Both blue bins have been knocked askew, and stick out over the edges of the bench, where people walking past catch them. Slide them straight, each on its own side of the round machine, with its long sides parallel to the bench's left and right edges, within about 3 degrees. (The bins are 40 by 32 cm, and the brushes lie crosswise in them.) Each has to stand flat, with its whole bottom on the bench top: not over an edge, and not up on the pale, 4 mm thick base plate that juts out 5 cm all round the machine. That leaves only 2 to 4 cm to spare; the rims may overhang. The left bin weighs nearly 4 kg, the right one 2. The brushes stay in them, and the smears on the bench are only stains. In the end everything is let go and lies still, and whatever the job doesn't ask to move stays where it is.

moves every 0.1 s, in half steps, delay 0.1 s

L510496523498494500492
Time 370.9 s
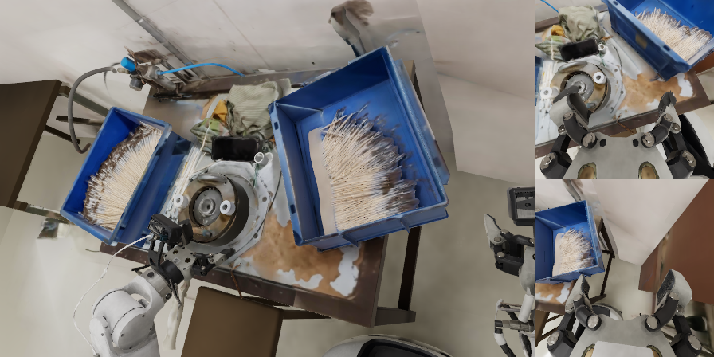C557 R525642282509554583600499490121e549648170 L376674295540558570587501450121e352661178

L523490548496486500492
L542484579496480500480
L553484600496476500484
L562486611496474500476
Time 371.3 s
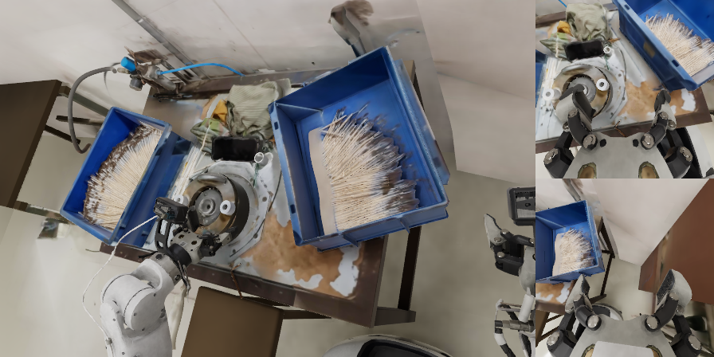C557 R525642282509554583600499490121e549648170 L379673306530562573592500462104e355664188

L566488615494472500484
L568496613494474498476
L566500611494474498484e557490621
L562510607492474499480e560480613
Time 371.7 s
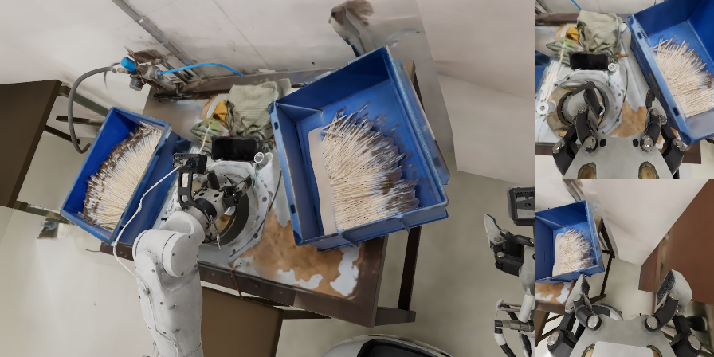C557 R525642282509554583600499490121e549648170 L391673331512566575599499486072e367666215

L562510609494474500488
L560518607494474500493
L560522607494472500500
L551526590492476499500
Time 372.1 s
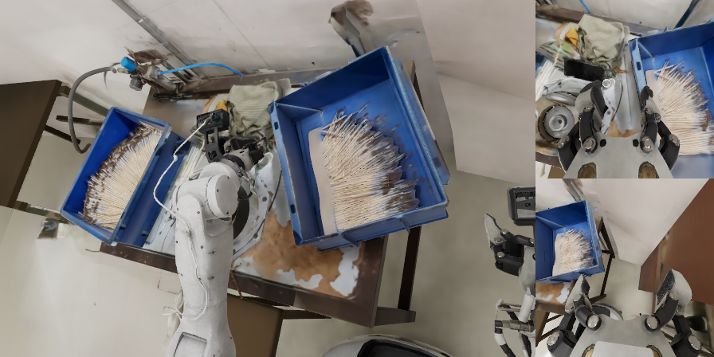C557 R525642282509554583600499490121e549648170 L399677350498568573600499504060e378661233

L547526576494482500500
L528520550496488502500
L520512528496492500500
L509504513
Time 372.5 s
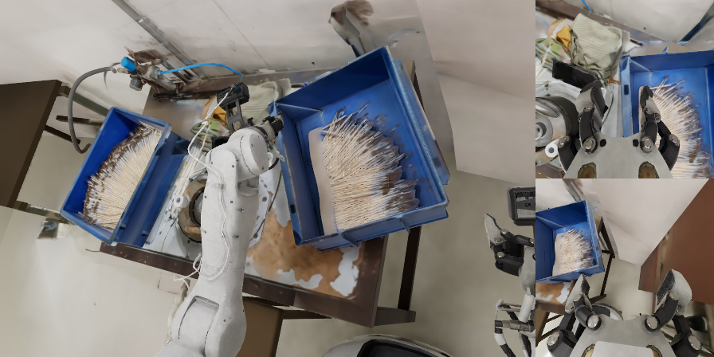C557 R525642282509554583600499490121e549648170 L406682363489571569599500516060e388652245

L504500504
hold
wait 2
L500526498
L498556494
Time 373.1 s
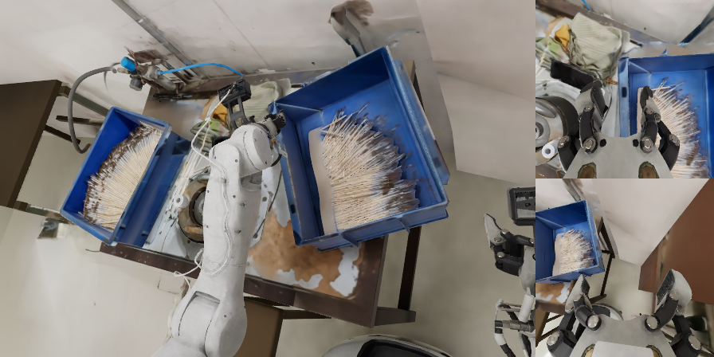C557 R525642282509554583600499490121e549648170 L407682365488571570598499517060e390651246

L499572490
L499564492
L500542496
L500532496
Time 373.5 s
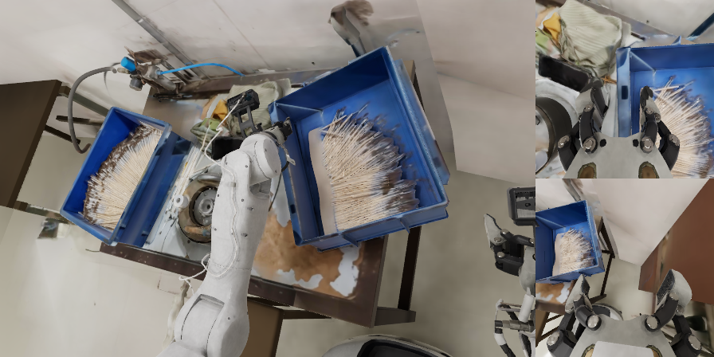C557 R525642282509554583600499490121e549648170 L407693364488571569598499518060e390652244

L502518498500500500460
L502510498500500500460
L502506496500500500460
L500504496498500500472
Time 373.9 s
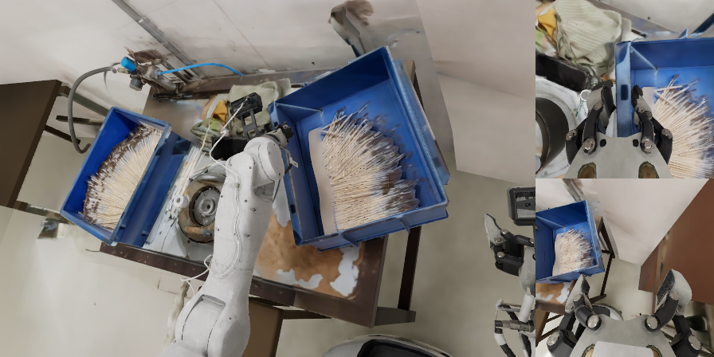C557 R525642282509554583600499490121e549648170 L407695364488571570598499518023e390652244

L500504496498500500479
L500504498498500500479
L500504498498500500479
L502498496
L502492496500502500490
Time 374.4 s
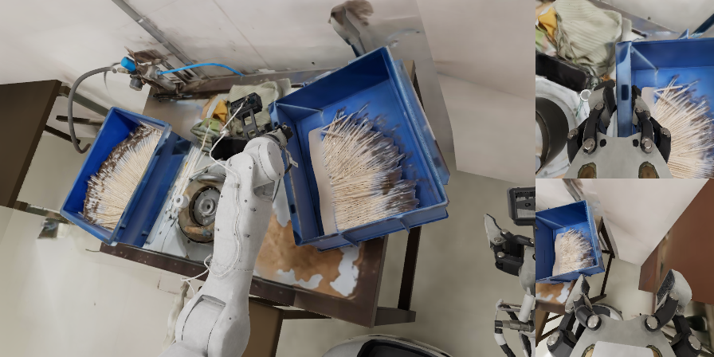C557 R525642282509554583600499490121e549648170 L407695364488571569598499518023e390653244

L505488482500508500490
L506488472502512502490
L505490458502518502490
L502494448502522502490
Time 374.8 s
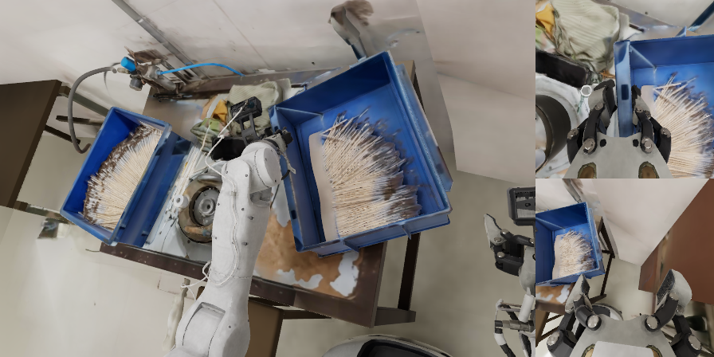C557 R525642282509554583600499490121e549648170 L408694358493572569599499511024e387657239

L494498449502522500490
L489496455502524500490
L481492464504522502490
L472492470504522502490
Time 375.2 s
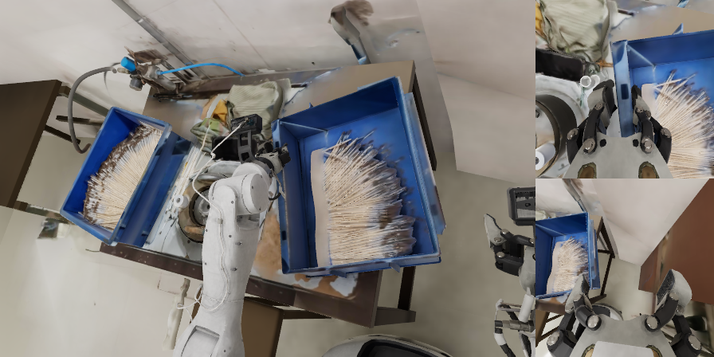C557 R525642282509554583600499490121e549648170 L407695349503572569600499497025e381662231

L465492479504522502490
L461492483502522502490
L455492491502520502490
L452492496502518500490
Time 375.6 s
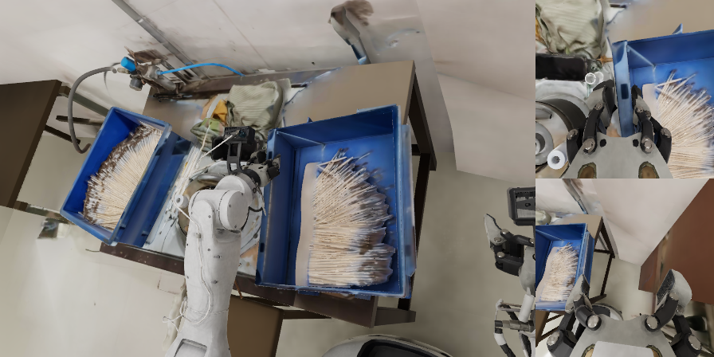C557 R525642282509554583600499490121e549648170 L402695343514572568598499481025e373664226

L464492501504510502490
L467492506504506502490
L471494508504508500490
L467494510504506502490
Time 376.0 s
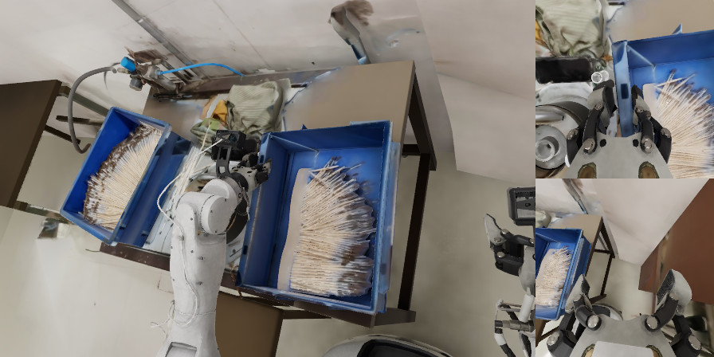C557 R525642282509554583600499490121e549648170 L396694343521572566596498471024e367664225

L475494508502504502490
L481494507
L479494507502504502490
L483494507
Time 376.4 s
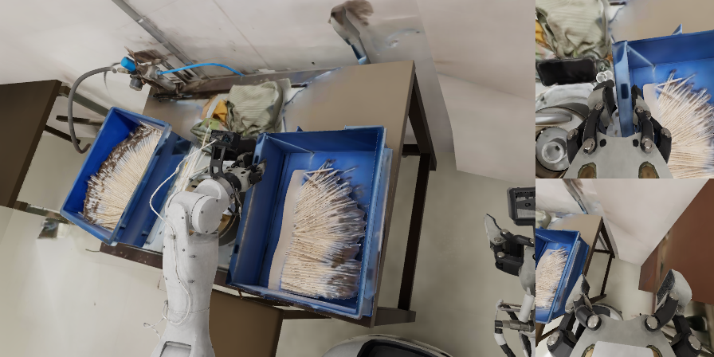C557 R525642282509554583600499490121e549648170 L393694343523572566595498469024e364663225

L487496507
L495500508504498500490
L498502506504494500490
L498504504502492502490
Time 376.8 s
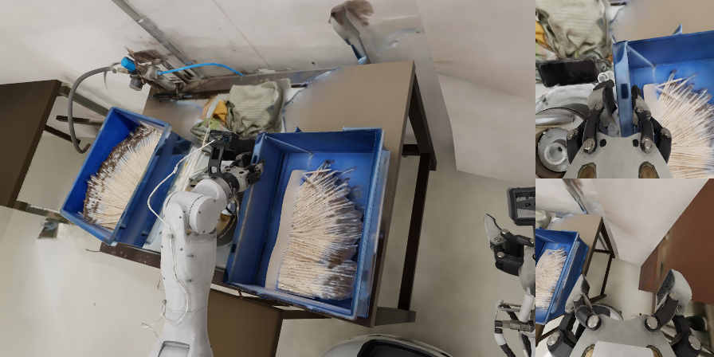C557 R525642282509554583600499490121e549648170 L392694344522571567595499470024e364663225

L500504502
hold
hold
hold
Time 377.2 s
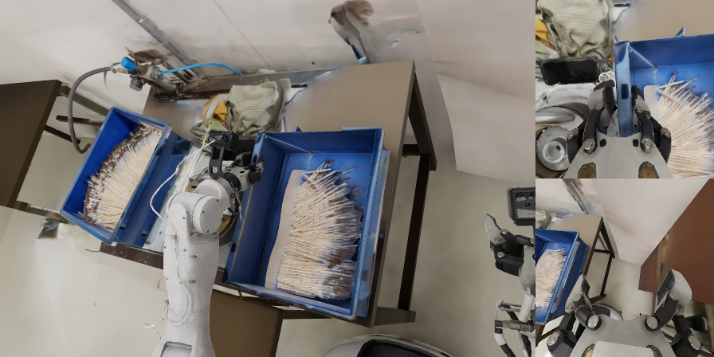C557 R525642282509554583600499490121e549648170 L392695344520571567596499472023e365664225

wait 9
L498506500500500500537
L498508500500500500537
L500502502500500500531
L502490504502500500511
L502468504
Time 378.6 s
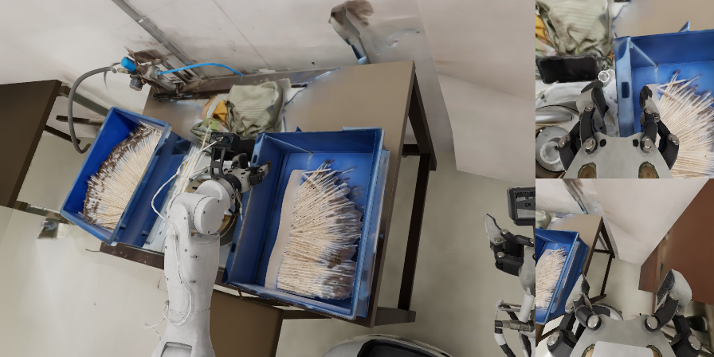C557 R525642282509554583600499490121e549648170 L392696343520572566596499472059e365664225

L502448504
L501420508
L497406510
L460416503504502502500
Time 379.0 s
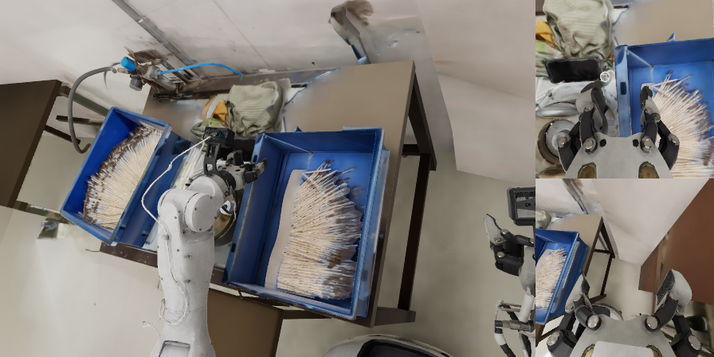C557 R525642282509554583600499490121e549648170 L392687342520573565596499472059e364663227

L424440494504504504500
L383462487502504506500
L369474480500504506500
L359482480499502508500e411474479
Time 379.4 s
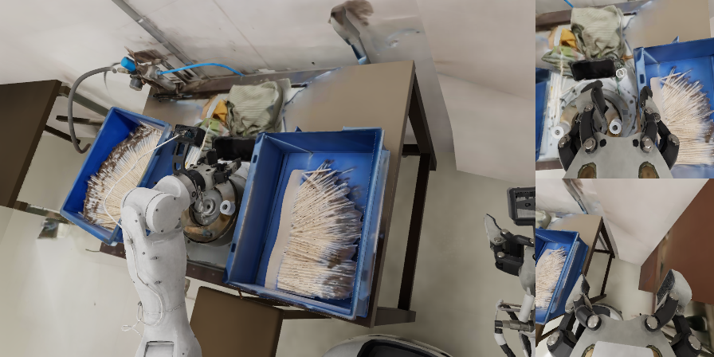C557 R525642282509554583600499490121e549648170 L377677340522573564595501467059e356660227

L365486480499504508500e409468477
L363492478497504510500
L363496478497504508500
L365498478497504508500
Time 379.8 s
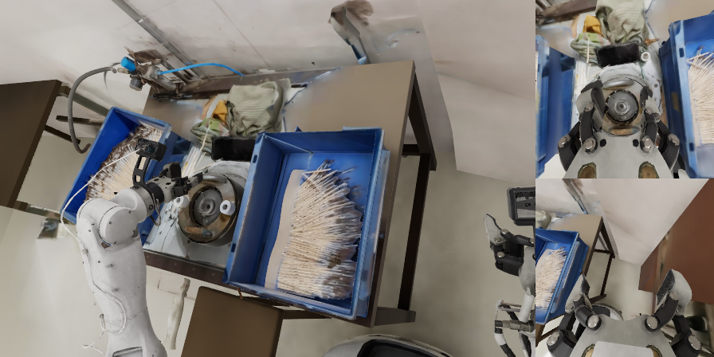C557 R525642282509554583600499490121e549648170 L351675335521576562593505463059e340655223

L365500478497504508500e426452474
L367500478500504506500e426446474
L361506476497504508500
L365508476495504508500
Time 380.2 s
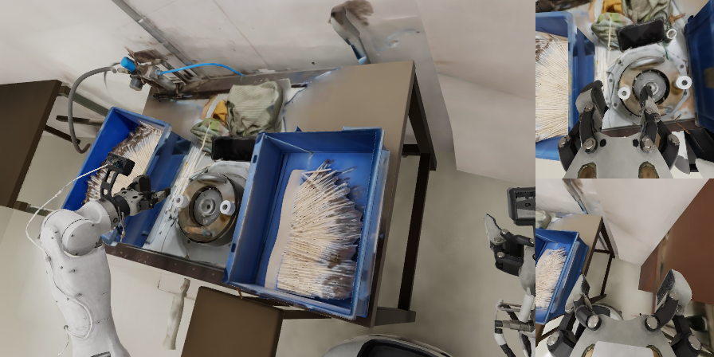C557 R525642282509554583600499490121e549648170 L322676330520578559590509458059e327645219

L367506478498502506500
L369508478498504506500e450436496
L369512476498504506500e450426502
L385516475495504508500
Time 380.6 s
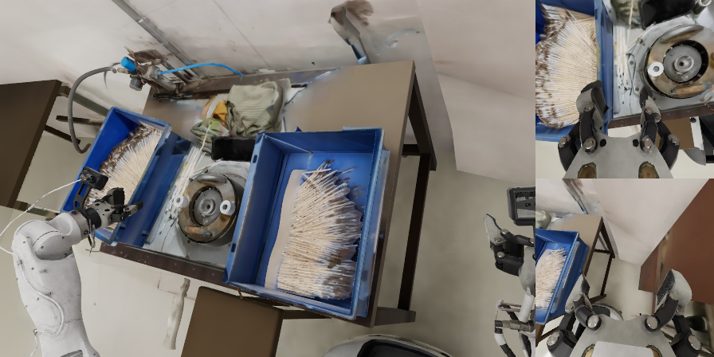C557 R525642282509554583600499490121e549648170 L296678325519580557588512454059e318635219

L405520479496502506500
L440510492
L457508489
L482508493
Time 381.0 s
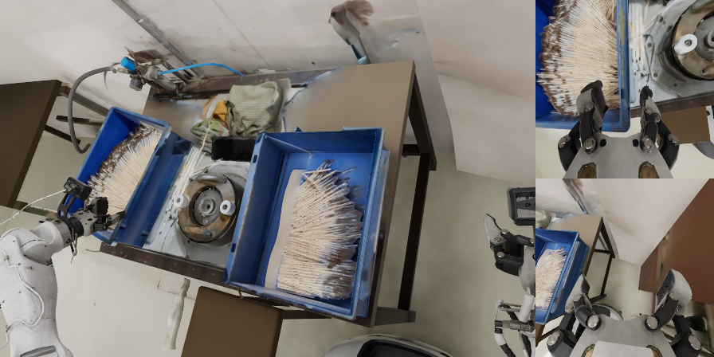C557 R525642282509554583600499490121e549648170 L282681322517581556588513454059e313624221

L494500498e494482502
L500496504e496488500
L498496502
L500496504
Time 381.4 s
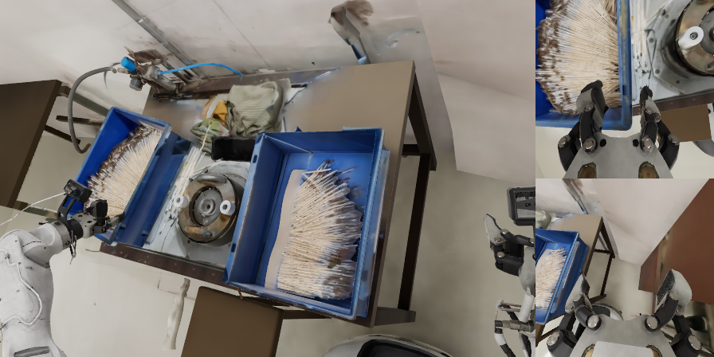C557 R525642282509554583600499490121e549648170 L282682322517582555587513453059e312621221

L500494504
L502494504
L500496502
hold
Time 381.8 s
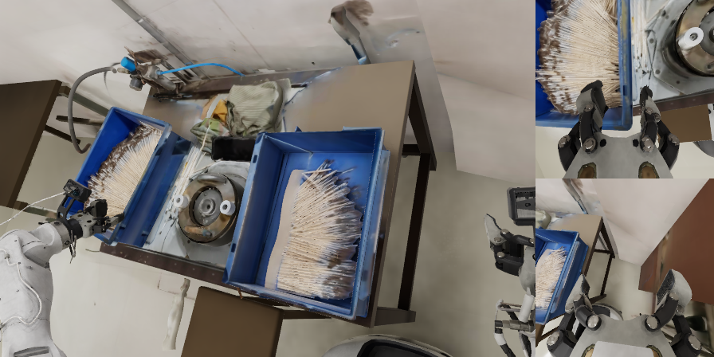C557 R525642282509554583600499490121e549648170 L282682322517581555587513453059e312621221

hold
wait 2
L500530500
L500558498
L504566498
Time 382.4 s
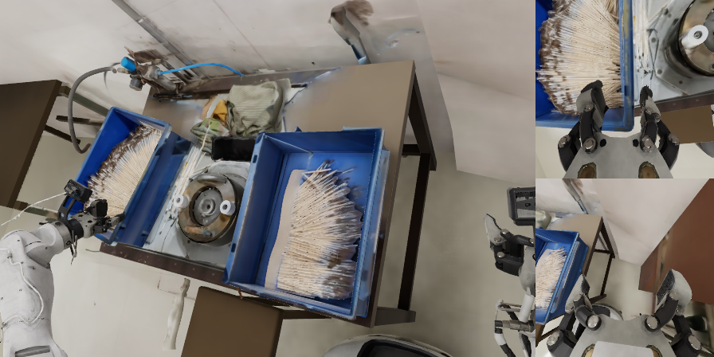C557 R525642282509554583600499490121e549648170 L281687322516581556587514453059e313622222

L506556500e507502517
L506536502e501492512
L498528496
L498512500500500502460
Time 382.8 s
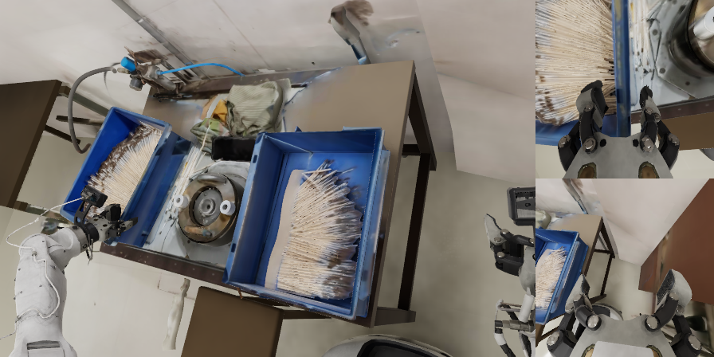C557 R525642282509554583600499490121e549648170 L281695322517581555587513453059e314623224

L502504502500500500460
L504502500500502500460
L502502502500500500473
L498500502500500500478
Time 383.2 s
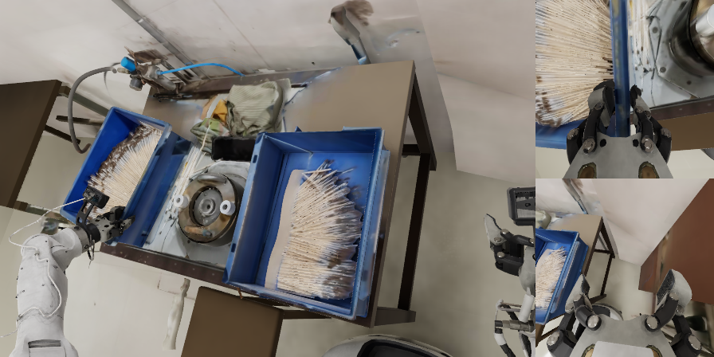C557 R525642282509554583600499490121e549648170 L282696322518582555587513453024e314623224

L498500502500500500478
L498500502500498500478
L502490506
L503478512498498498490
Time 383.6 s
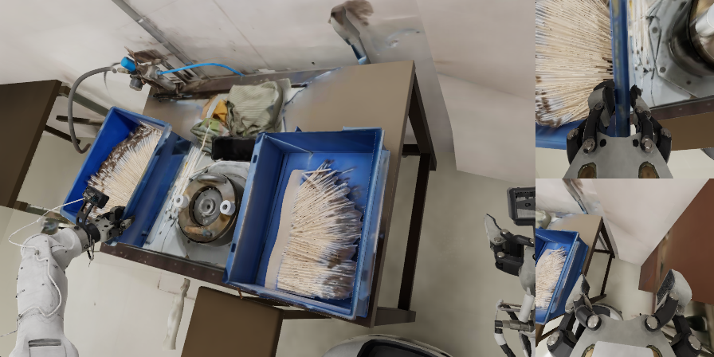C557 R525642282509554583600499490121e549648170 L282696322517582555587513453024e314623225

L510474507497498492490
L516472503497498486490
L524474498499498484490e490476497
L525478494497498484490
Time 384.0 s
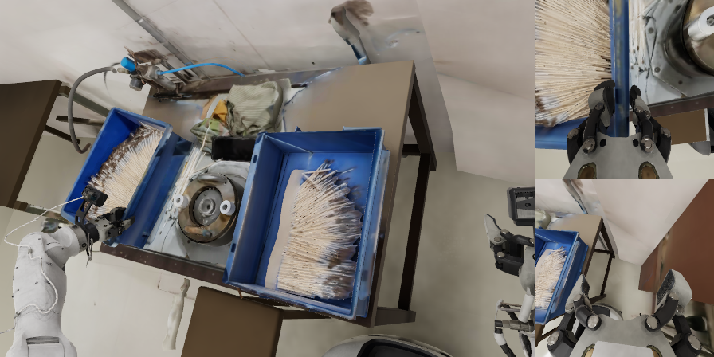C557 R525642282509554583600499490121e549648170 L284695320521583551589505455022e314622225

L527480492499492490490
L525484490502486498490
L525486486502486502490
L525490482500486500490
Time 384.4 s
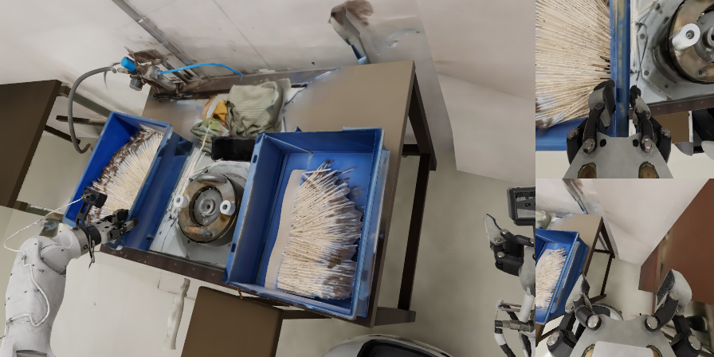C557 R525642282509554583600499490121e549648170 L289693317522583552593499462023e310617218

L525490488502484500490
L525488490502484500490
L529488492502484498490e495502460
L531488494504484498490
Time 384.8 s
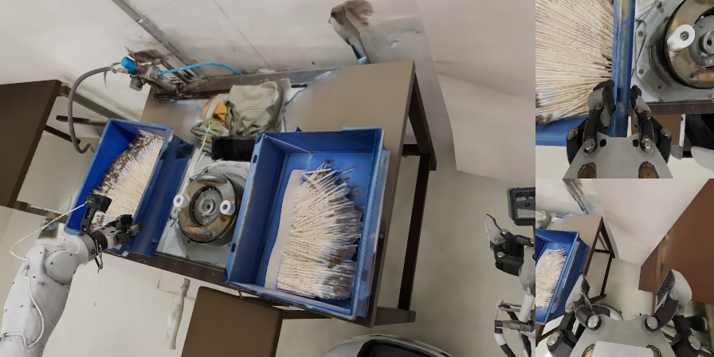C557 R525642282509554583600499490121e549648170 L294693313514584553597500474025e307614209

L520488501504490498490
L518488501504494496490
L516488499502492498490
L514488501502496498490
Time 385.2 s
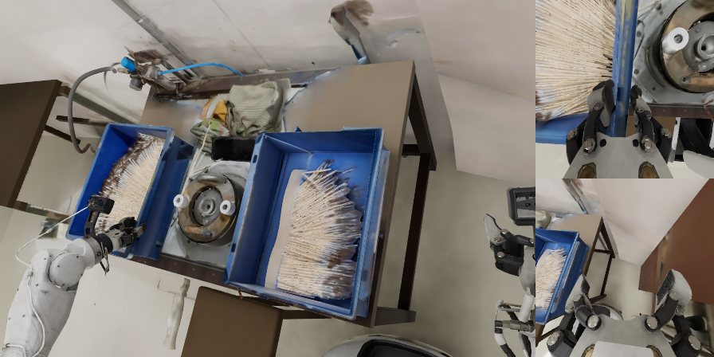C557 R525642282509554583600499490121e549648170 L297693312511583554598500480026e307615205

L510488505504498498490
L508488507
L507494509
L507498511
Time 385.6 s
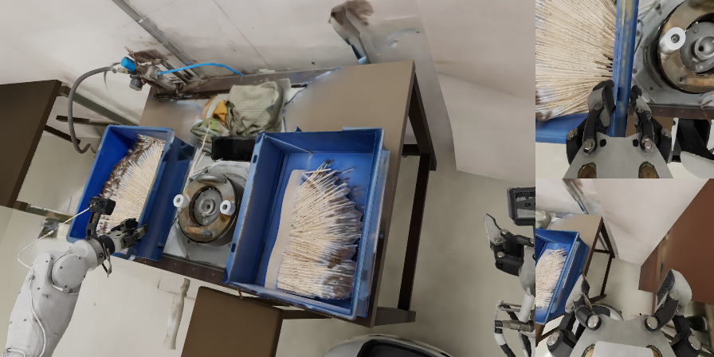C557 R525642282509554583600499490121e549648170 L298693311510583555598500481026e307616203

L507502513
L503506508502506498490
L502510504500508498490
L500510500
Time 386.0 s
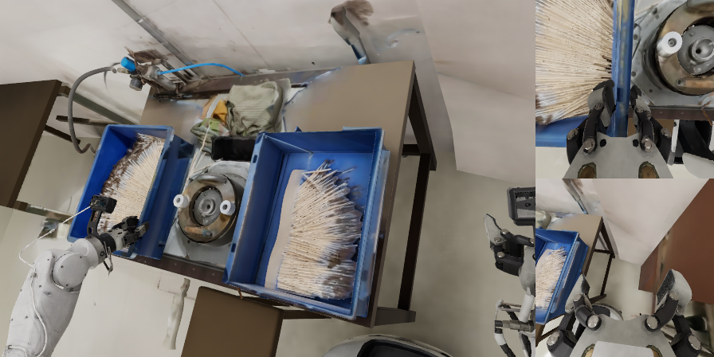C557 R525642282509554583600499490121e549648170 L299693313512582556597500478024e307616204

L500500500
L500500500
hold
hold
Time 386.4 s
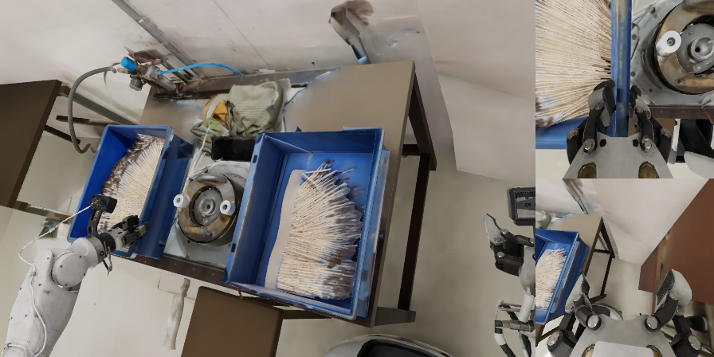C557 R525642282509554583600499490121e549648170 L299693313513582555597500477023e307615205

hold
L500502498500500500537
L500504498500500500537
L500502498500500500531
L500498500500500500511
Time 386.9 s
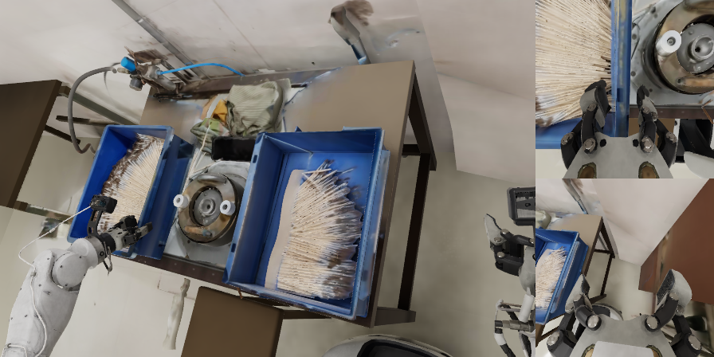C557 R525642282509554583600499490121e549648170 L299693313513582555597500477058e307615204

L500476500
L502456500
L502430502
L502416502
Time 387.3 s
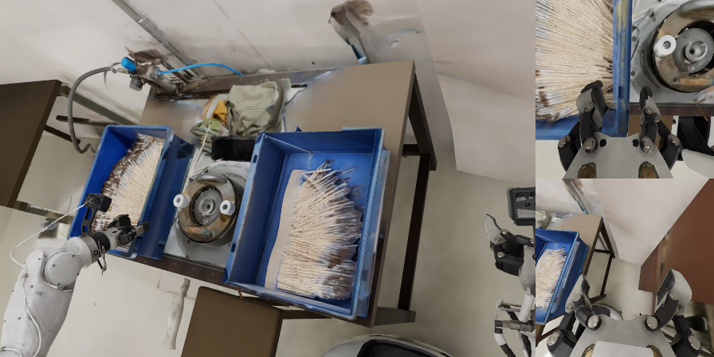C557 R525642282509554583600499490121e549648170 L299686312512583554598500478059e307615202

L505414490502502500530
L510420477502502500530
L514436451502500500540
L519444435502500500536
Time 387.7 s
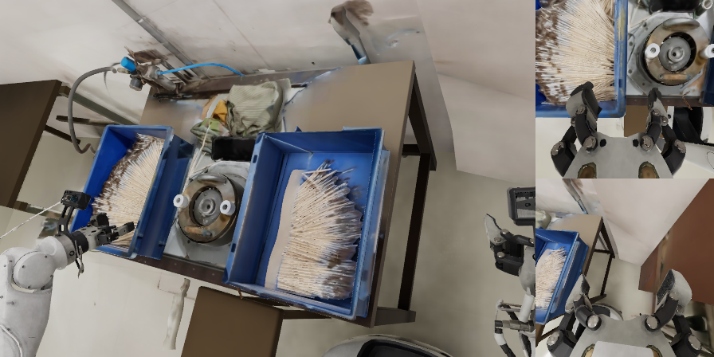C557 R525642282509554583600499490121e549648170 L300670307513583555597500478095e308617195

L517462433502500500525
L516470443502502500510
L511484459
L508490475
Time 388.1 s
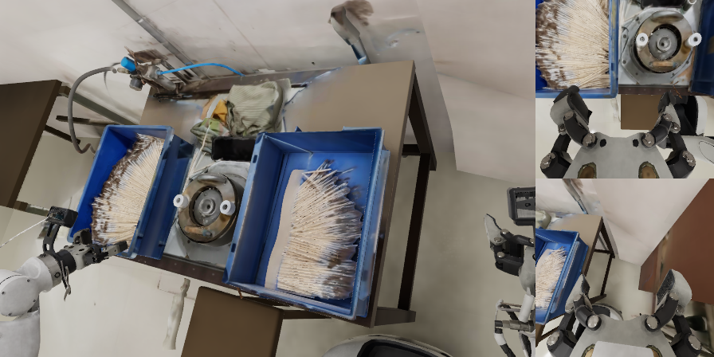C557 R525642282509554583600499490121e549648170 L303665296513583555598500478120e310620186

L505498488
L502500496
hold
hold
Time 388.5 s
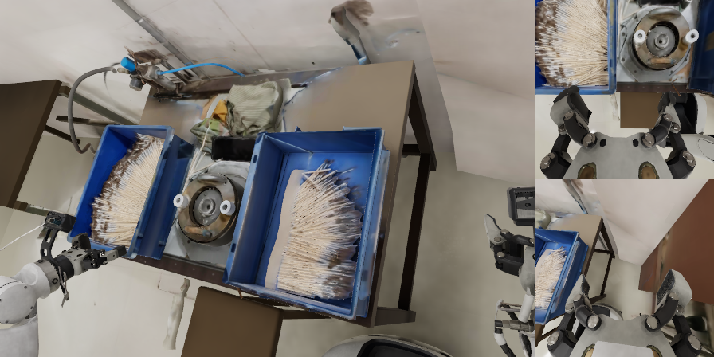C557 R525642282509554583600499490121e549648170 L303664294513582555597500478120e311621183

hold
hold
hold
hold
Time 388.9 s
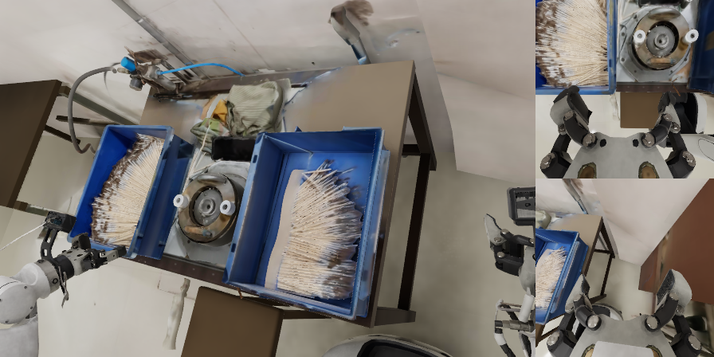C557 R525642282509554583600499490121e549648170 L303664294513582555597500477120e311621183

hold
hold
hold
hold
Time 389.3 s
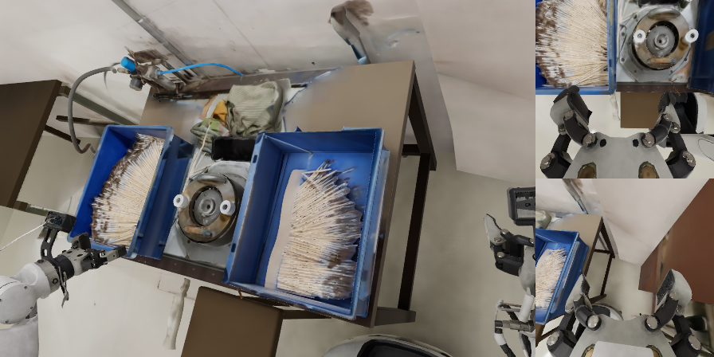C557 R525642282509554583600499490121e549648170 L303664294513582555597500477120e311621183

hold
hold
hold
hold
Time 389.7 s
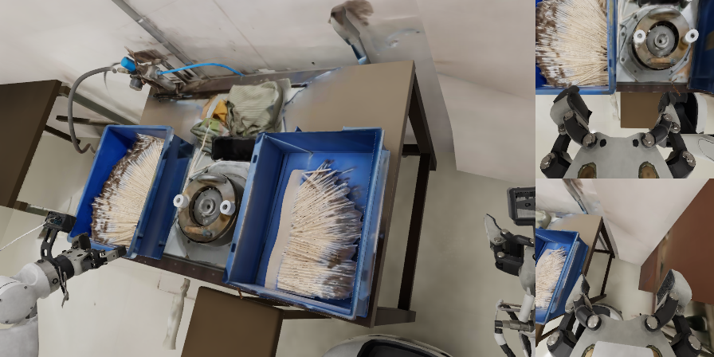C557 R525642282509554583600499490121e549648170 L303664294513582555597500477120e311621183

done
